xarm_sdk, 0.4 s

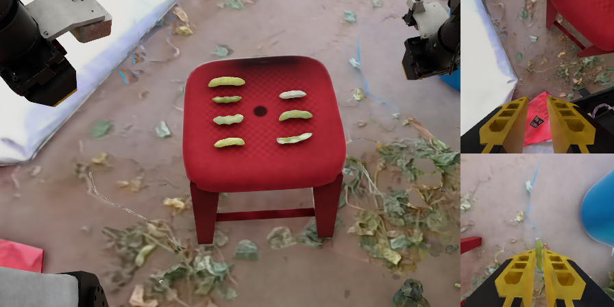R 571 -163 131, 36 14 -92, 44 -90 3, 10. L 245 328 338, 22 9 -97, -53 -82 -20, 27. Camera -24 7 687, 51 19 -84, 25 -97 -6
right.set_servo_cartesian([571.3, -163.0, 131.3, 178.1, -22.7, 26.8])
right.set_gripper_position(93)
left.set_servo_cartesian([244.5, 328.4, 338.0, -168.5, -7.8, -34.5])
left.set_gripper_position(246)

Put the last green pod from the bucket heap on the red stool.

right.set_servo_cartesian([524.6, -116.9, 202.6, 177.0, -23.7, 50.2])
right.set_gripper_position(64)
left.set_servo_cartesian([244.6, 328.2, 338.0, -168.6, -7.9, -34.5])
left.set_gripper_position(254)
